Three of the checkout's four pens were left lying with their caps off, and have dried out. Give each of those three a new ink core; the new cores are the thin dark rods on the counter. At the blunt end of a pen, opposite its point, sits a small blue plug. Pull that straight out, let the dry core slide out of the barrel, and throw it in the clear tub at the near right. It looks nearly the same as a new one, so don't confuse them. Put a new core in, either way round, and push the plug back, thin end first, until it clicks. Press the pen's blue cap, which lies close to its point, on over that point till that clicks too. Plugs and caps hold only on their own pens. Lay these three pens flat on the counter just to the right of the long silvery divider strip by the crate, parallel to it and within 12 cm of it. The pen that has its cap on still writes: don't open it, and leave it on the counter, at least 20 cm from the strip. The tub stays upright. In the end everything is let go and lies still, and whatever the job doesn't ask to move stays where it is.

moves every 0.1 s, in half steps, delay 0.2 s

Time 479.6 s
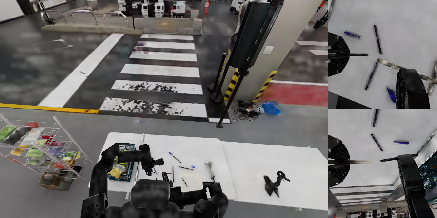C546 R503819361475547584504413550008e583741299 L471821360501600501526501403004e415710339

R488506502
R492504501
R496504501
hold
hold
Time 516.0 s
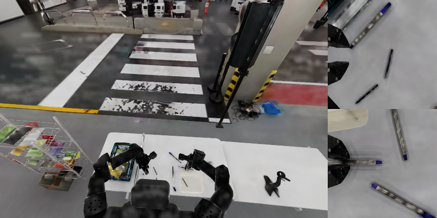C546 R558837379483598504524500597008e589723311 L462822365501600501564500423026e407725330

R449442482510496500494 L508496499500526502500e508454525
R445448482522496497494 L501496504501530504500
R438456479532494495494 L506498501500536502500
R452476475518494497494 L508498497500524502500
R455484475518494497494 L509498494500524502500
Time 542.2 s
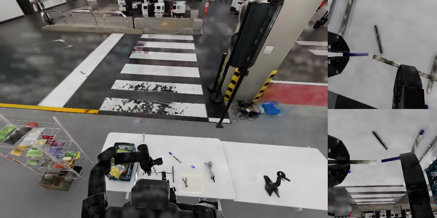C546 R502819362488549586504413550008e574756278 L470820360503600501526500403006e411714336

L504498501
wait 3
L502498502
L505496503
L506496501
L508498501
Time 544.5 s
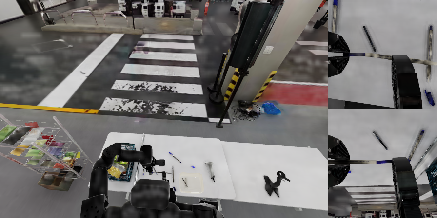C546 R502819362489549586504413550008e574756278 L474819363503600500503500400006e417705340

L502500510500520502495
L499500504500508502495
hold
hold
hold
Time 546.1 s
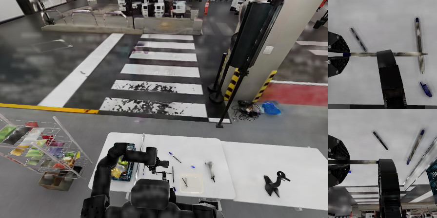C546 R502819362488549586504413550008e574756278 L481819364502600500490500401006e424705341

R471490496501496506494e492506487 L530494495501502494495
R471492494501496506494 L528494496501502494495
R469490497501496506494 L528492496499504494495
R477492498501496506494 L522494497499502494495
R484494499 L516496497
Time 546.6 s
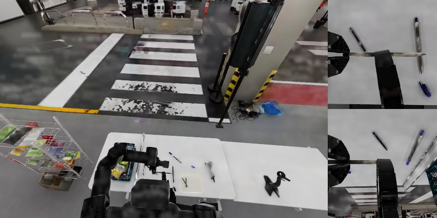C546 R502819362489550586504414550008e573757277 L482819363502600500490500400006e424705341

R489496498500496502494 L514496498
R494498499 L508498499500500498495
R498500500500500500494 L504498501e495512497
R502500500 L500500502e493514497
hold
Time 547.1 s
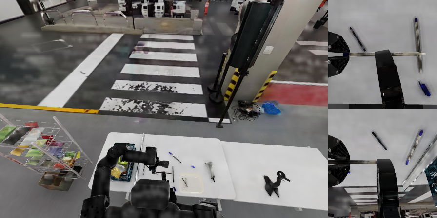C546 R502819362488549586504414550008e574756277 L482819363502600499490500401006e423705341

hold
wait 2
R500500500500500500514
R500500498500500500514
R500498498500500500511
R500498498500500500505
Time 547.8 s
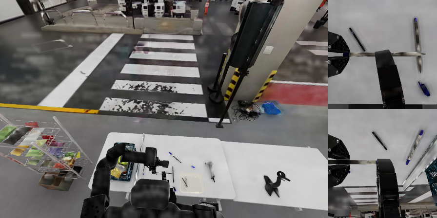C546 R502819362488549586505414550012e574756276 L482819364503600499490500400006e422706341

R522480488
R543462477
R532470483
R535478490498500498507
R554476496496502499507e544476481
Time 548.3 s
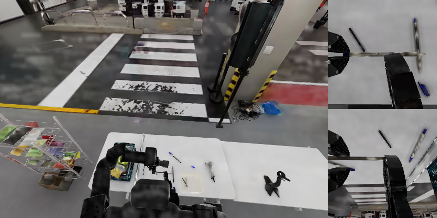C546 R507814359488549586505414550020e581753275 L482819364503600500490500400006e422707341

R571468501496504499505e553470477 Le497512496
R570478507486508498500 L486498500e483508497
R571484515477510498500 L473494496
R556480522484510499500 L472494502
R557484525479512497500 L460486502
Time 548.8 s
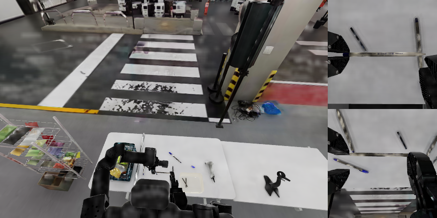C546 R523810358493560579505421561026e590747274 L479819363504600499490499400006e418707340

R561494525471514498500 L445480499
R565488538473516498500e515476530 L443476501
R564492536471516498500e511480529 L456478501
R564498536472516500500 L478486501
R565500538472516500500 L492494501
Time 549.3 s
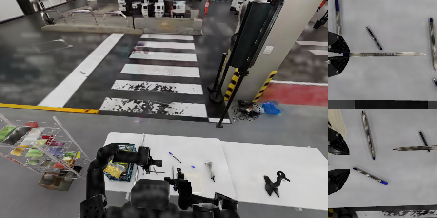C546 R537811362501579561512440579026e595740281 L468815363504600499490499400006e409703339

R561502539472516502500
R561502541472518502500
R563506543472518502500
R559508543472518504500
R561512543473518506500
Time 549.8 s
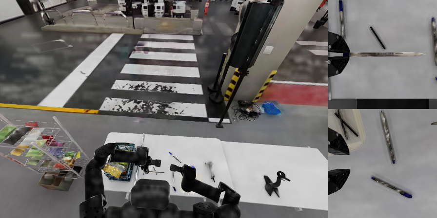C546 R550813367506593537524463590026e596735290 L467814363504600499490500400006e407702339

R561516543471518507500
R563522543473516506500
R562526545477516506500
R549524531482512503500
R543530528490508502500
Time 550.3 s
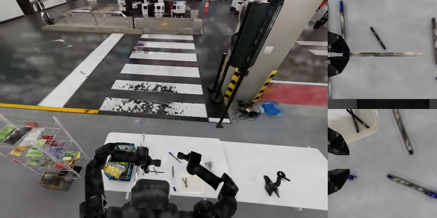C546 R566820376502600508540492591026e593730301 L467814363503600499490500400006e407702339

R538540524492506503500
R540540522492506501500
R532530521494506501500
R516514512
R509516505
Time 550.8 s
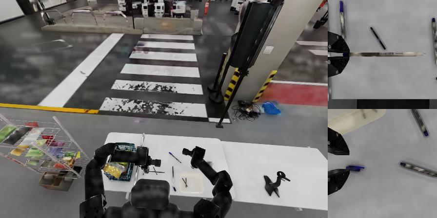C546 R574828382500600500544500590026e587731307 L467814363503600499490500400006e407702339

R505520505
R507522505
R507520503
R504516501
R502516502
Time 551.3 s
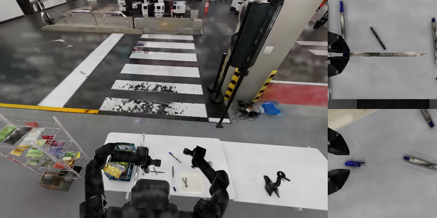C546 R576833383500600500545500589026e584732309 L467814363503600499490500400006e407702339

R502516502
R502516502
R504510501
R502504500
hold
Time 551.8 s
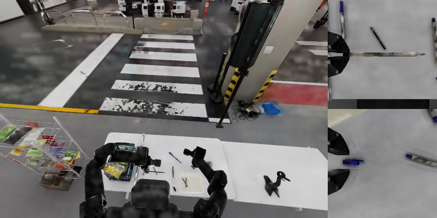C546 R577836383500600500545500589026e581733310 L467814363503600499490500400006e407702339

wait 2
R500502500500504500500
R500504498500510500500
R500516498500512500500
R500526498500514500500
R499534496500510500500
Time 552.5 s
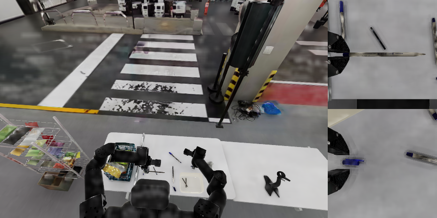C546 R577837383500600500549500587026e580734310 L467814363503600499490500400006e407702339

R500536498
R500524498
R502512498
R502504500500500500474
R500504498500500500474
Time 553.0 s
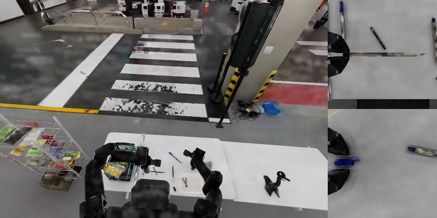C546 R577844383500600500553500585026e575736312 L467814363503600499490500400006e407702339

R499506494498500500482
R497506492498500500489
R496476490498500500489
R494446489498500500489
R498454500
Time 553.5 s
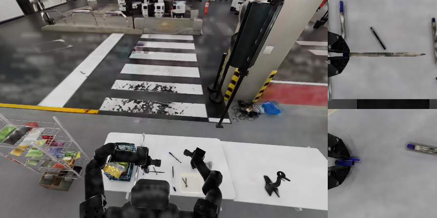C546 R577842383500600499553500585012e577735311 L467814363503600499490500400006e407702339

R490452500
R486440490
R484430490
R473434486506496497490
R464440479511494494490
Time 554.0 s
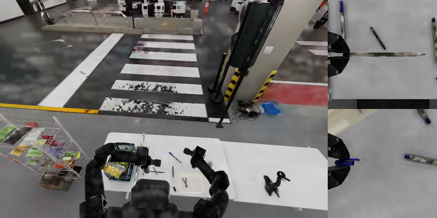C546 R575828380500600499553501585012e586732307 L467814363503600499490500400006e407702339

R462450476512492496490
R461462472517490491490
R461468474526486486490
R453480469528482487490
R459488468528484487490
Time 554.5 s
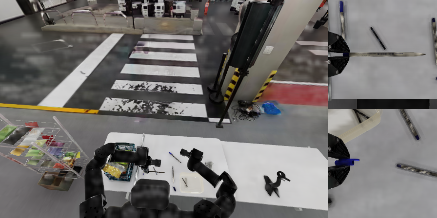C546 R566815376508599515546483587012e593731300 L467814363503600499490500400006e407702339

R460494468526484488490
R460498468527484490490
R465500469527486490490e498534448 L526514498
R464504467527486492490 L554526496
R474510474515490496490 L547522492
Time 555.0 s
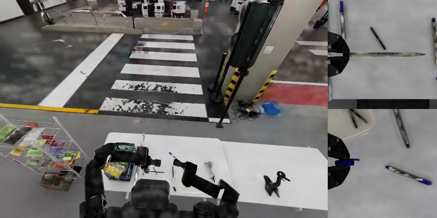C546 R558812371515589543531454584012e595736289 L468815364503600500490500400006e409703339

R474510476514490496490 L546516495
R473500486525488492490 L559518499
R476508475515490496490 L552512494
R472512474516490497490 L518506497
R469504485527488494490e486528437 L499502504
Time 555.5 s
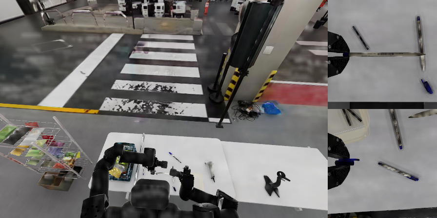C546 R551813366515579559520439577012e593743278 L482819361504600499489500401006e419708340

R461514470528486496490e480532424
R460524464528486496490 Le500512498
R461524470528488496490 Le499512496
R459526472522490497490 L501502496
R470522478516492497490
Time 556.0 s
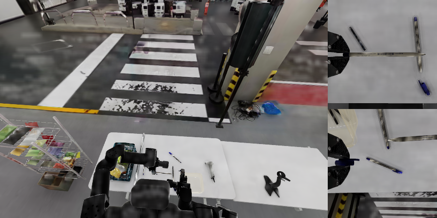C546 R543813363510560579509420560012e591748266 L482819362503600500490500401006e421709340

R475518486508496499490
R478516491
R479510497502500500490
R485510496
R489508498504498499490
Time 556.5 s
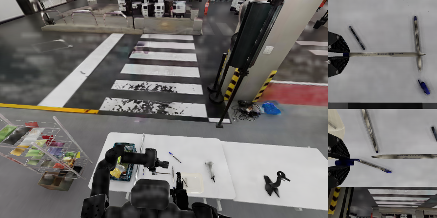C546 R535818359507552585506415552012e585752260 L482819362503600500490500400006e420710340

R488506498e486508488
R489510496e482510489
R489510498
R494506499
hold
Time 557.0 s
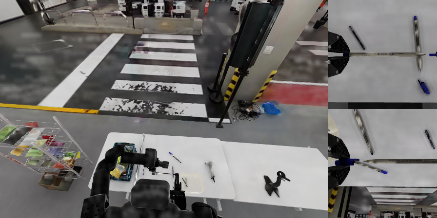C546 R532820358506551586505414550012e582754258 L482819362503600499490500400006e420710340

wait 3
R500500500
R496500501502502498490
R488498502
R480500501
R480500503
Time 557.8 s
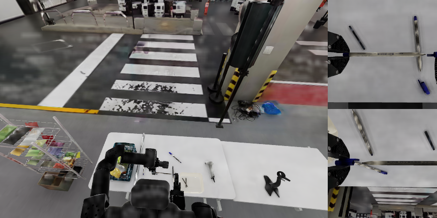C546 R530820358507550586505413550012e580755258 L482819362503600499490500400006e420710340

R482500503
R488498502
R490500502
R488500502
R486500502e485506492
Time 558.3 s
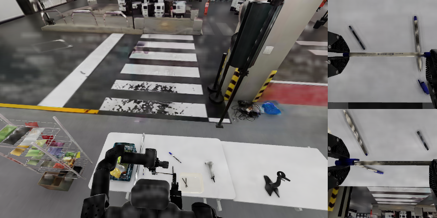C546 R526820359507550586505413550012e576757259 L482819362503600499490500400006e420710340

R486498502e484508490
R488502498
R494502499
hold
hold
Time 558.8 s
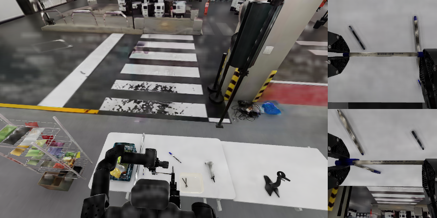C546 R523820359507550587505413549012e574758259 L482819362503600499490500400006e420710340

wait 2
R482500501498500502490 L508498497
R468498501499498504490 L515496496500502498495
R470496501 L515496496
R471496498501496504490 L524494496
R465494497501496506490 L531492493501504494495
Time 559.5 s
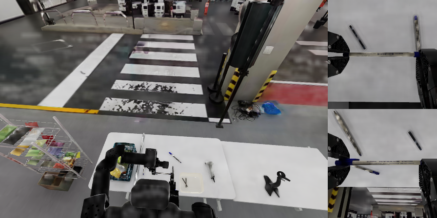C546 R522820359508550586506414550012e572759259 L482819362503600499490500400006e421710340

R469494499501496506490 L529492493501504494495
R473496498501496504490 L525494494499504494495
R475496498501494504490 L527494494499504494495
R475496498501494504490 L527494494499504494495
R482496499 L520496497499502496495
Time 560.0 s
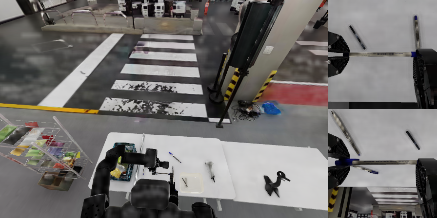C546 R520820359507550586506413550012e571759259 L482819362502600500490500400006e421710340

R488498500500498502490 L514498498
R492498499e494502487 L508498499
R496498501e494502487 L504500499500500498495
R502502500498500500490 L498500502e497508496
R504502501 L498502502500500502495
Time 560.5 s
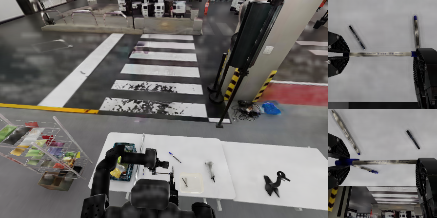C546 R521820359507550587506413549012e571759259 L482819362503600499490500400006e421710340

R506500501 L496502501
R504500499
hold
hold
hold
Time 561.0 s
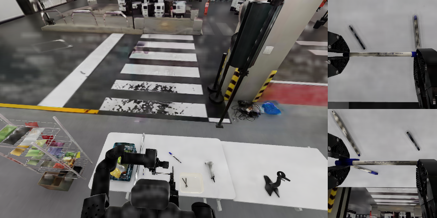C546 R521820359506550586506414550012e571759258 L482819362503600499490500401006e420711339

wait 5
R502500500502500498514
R502500500502500498510
R502500498500500498507
R496498499 L506498499
R501488482498504502500 L506498499
R509476464497508507500 L506498499
R507484468490516512506 L495502497500490498495
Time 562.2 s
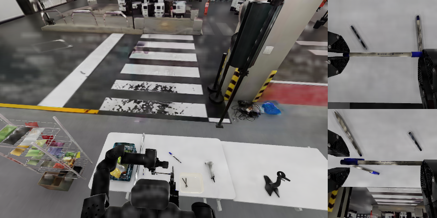C546 R522819358509550586506413550020e571759257 L481820362502600500490500400006e420711339

R506494487484524515506 L485504494500480498495
R501494504485528519505e443518485 L479508493500470500495
R502494510487528520500e436518482 L485508492500466498495
R505506505487530520500 L489506492500464498495
R507504509487530520500 L483508495500462498495
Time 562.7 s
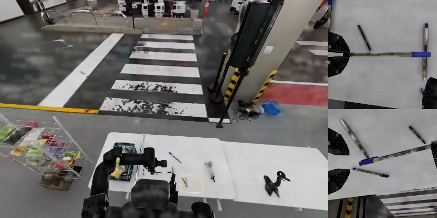C546 R524817355517562577528422557026e564761255 L478820362503600501509501400006e417716337

R502504512487528520500 L489508494498462498495
R503502516489528520500e438510502 L485508494498462498495e492526485
R500504514489528522500e431508497 L489508494498462498495e490520487
R504512510490530524500 L480508503500462500495
R506510511492530524500 L481510497500462498495
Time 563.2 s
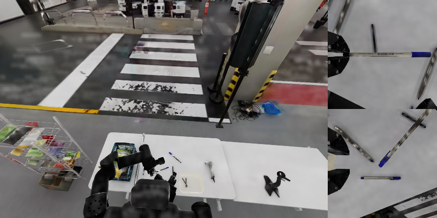C546 R525818357522572566552434555026e551764256 L475822360503600502538500408006e415726332

R506508513492528524500 L483512493500462498495
R504508515494528523500 L485512492498462498495e478506489
R503508518494528523500 L485512494498462498495e473496494
R503512516494528525500 L472512504503464504495
R505506521498528523500 L479512497500464502495
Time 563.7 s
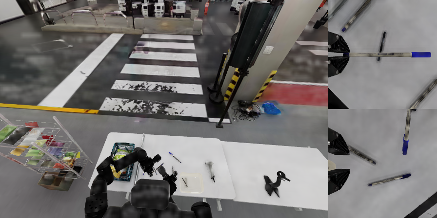C546 R525822360520583553579455541026e539764259 L471823360503600503569500428006e410732327

R508502525499528522500 L482514491498464500495
R508502527500528524500 L483514493500464500495
R512506526500530524500 L483514493500464500495
R515508528502530524500 L485514492500464498495
R515518528504528524500 L485516492500464498495
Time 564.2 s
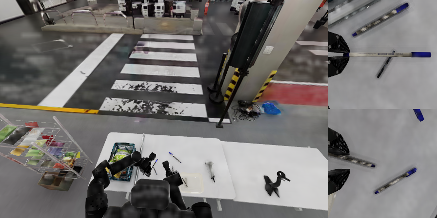C546 R524825363513587547593473524026e539764265 L466826360501600504588501452006e404735322

R512528524504528524500 L482518491500464500495
R510546523501520518500 L484520490500464500495
R509560519500514510500 L482524491500464498495
R502538510499506504500e526500510 L482540491498474498495
R498514500e532498509 L480552489498482500495
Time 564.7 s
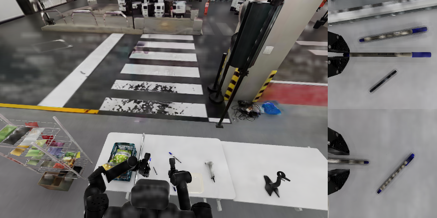C546 R526833371506588547600492501026e543764267 L462831359501600506599500486006e399740315

R505500505 L489548494498490502495
L497540492
R496498501 L501526496
Re529498506 L499522496
Re536496509 L502514498
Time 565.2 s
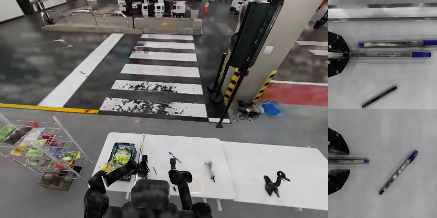C546 R526835371506588547600493500026e546764269 L459841358500600505600501494006e399743312

R509502503 L501508496
L499506496500502500514
L499504496500502500510
Re536496509 L499502496500500500508
Re542494510
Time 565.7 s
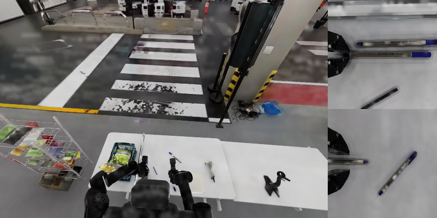C546 R526835371506588547600493501026e550764270 L459843358500600505600500494013e400743312

R506502501 L500488498
L498474498
L500468502500500498511
Re532494509 L502470502500500498511
Re536492509 L501474504502500500509
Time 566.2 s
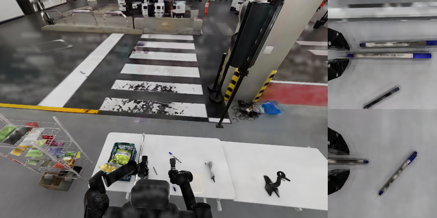C546 R525835371506588547600493501026e554763271 L459839357500600504600500494018e399743311

R508500501 L503478504
L502482502
L500484502
L500484502
Re528492508 L500482502
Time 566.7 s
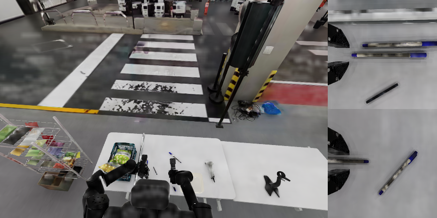C546 R526835371506588547600493501026e558762272 L459834357500600505600500494026e397742311

Re528492510 L500486502
R504502501 L501494504
hold
hold
hold
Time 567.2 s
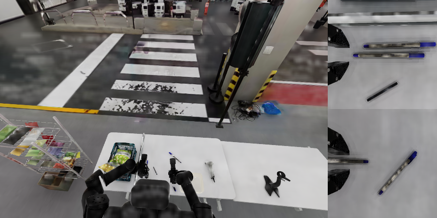C546 R526835371506588547600493501026e560762273 L459832357500600505600500494026e396741311

hold
hold
hold
hold
hold
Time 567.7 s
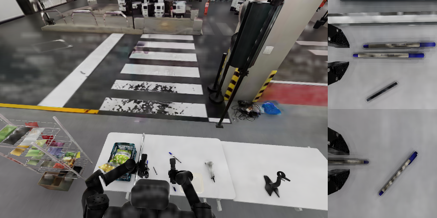C546 R526835371506588547600493501026e561761274 L459832357500600505600500494026e396741311

R500508500500500500494
R500516502502502500494
R502524500500502500495
R500528498
R500526498e513496506
R498522500e515494508
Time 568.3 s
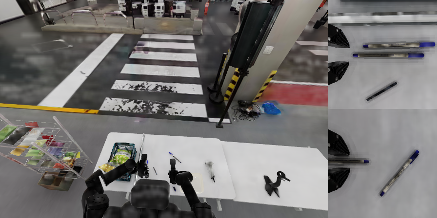C546 R526839371506588547600493500021e561761274 L459832357500600505600500494026e396741312

R502516500 L502480502498508500500e496482515
R500510498 L505462505498514500500e494474523
R500504500500498500480 L502464512502526502500
R502502500502498500480 L503478508500534500500
R504502499500500500487 L503488506498536500500
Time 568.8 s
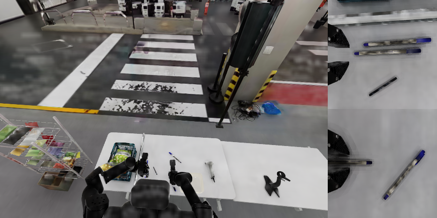C546 R526842371506588547600493500017e562761275 L460827358501600504599500486026e396738314

R501502496500500500494 L503488508500536502500
R495474493499496496494 L503490506500536502500
R488448490499490494494e517494505 L505492505498538500500
R481444497502480489494e523490517 L505494505498536502500
R486458500505470481494 L505492507500536502500
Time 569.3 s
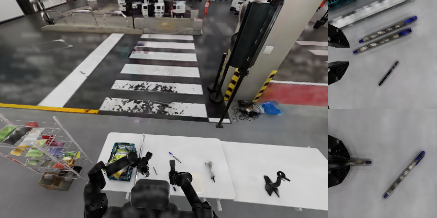C546 R525838369506588546600491503008e564760276 L462824360502600503588500452026e400733322

R479470495505468479494 L507494503498536500500
R481474497505468479494 L505492503498536502500
R481478495507466481494 L505494505500536502500
R483478497507466481494 L507494505500536502500e513462528
R481482493509466480494 L508494501498538502500e513452532
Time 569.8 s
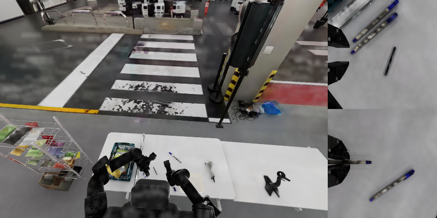C546 R522831368509586551593475526008e568758280 L463822361502600502570500429026e405728327

R479482497511468482494 L505494505500540502500
R481486493509466482494 L505494503500538502500
R481484493509466482494 L506494501500538502500
R483484495513468482494 L508496499498538502500e516450526
R481486493514468484494 L506496501499538504500e518448525
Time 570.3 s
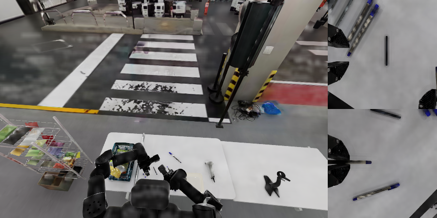C546 R518827367507580560577457548008e573754284 L466821363502600501543500410026e408719333

R478488491514466486494 L501496506503538506500
R479486493514466486494 L506498501500536502500
R478488491516466485494 L512498498498536502500
R478488491516466487494 L512498502501538504500
R478492489517466489494 L527498502500530502500
